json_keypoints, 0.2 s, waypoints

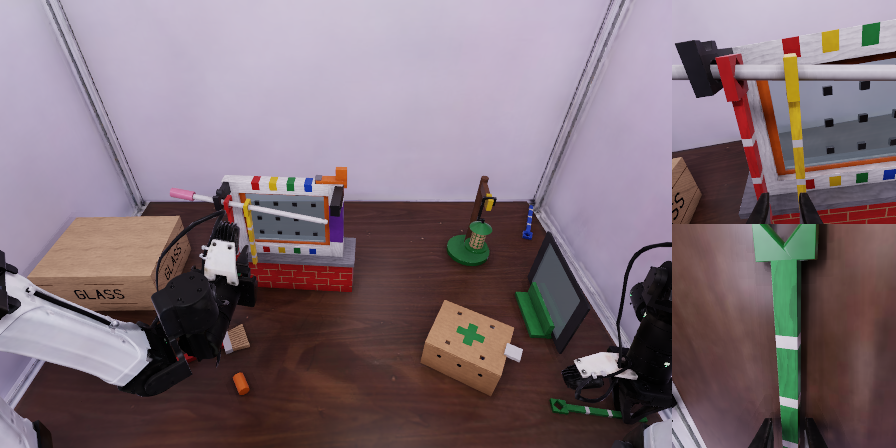R 140 -485 16, -27 5 -96, 95 -14 -27, 21. L 330 165 196, 100 -9 1, -9 -98 -15, 19. Camera -158 -20 663, 77 2 -64, 2 -100 -1
{"right": {"points": [172.2, -490.3, 131.6, 120.4, -481.9, 21.8, 159.1, -487.5, 10.6]}, "left": {"points": [210.8, 175.6, 194.7, 328.7, 146.0, 192.6, 332.0, 184.2, 198.5]}}

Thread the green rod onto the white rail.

{"right": {"points": [172.2, -490.4, 131.6, 120.9, -482.0, 21.6, 158.7, -487.5, 10.7]}, "left": {"points": [210.9, 175.6, 194.5, 328.7, 145.8, 192.2, 332.1, 184.6, 198.3]}}
